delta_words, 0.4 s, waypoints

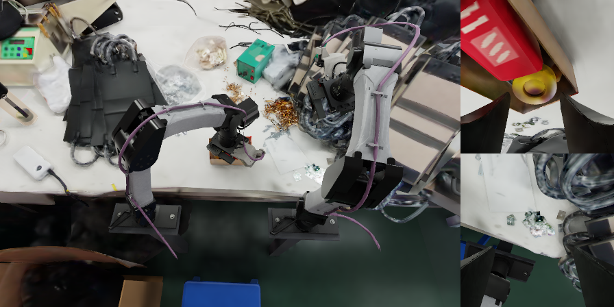R 273 588 440, -11 93 35, 95 0 31, 86. L -47 777 436, 0 100 1, -57 0 -82, 54. Camera 838, -1 88 47, 100 2 0

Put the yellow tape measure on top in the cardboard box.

R open 1 L left 25 up 78 away 2 tipnear 1 ccw 24 tipright 8 open 6
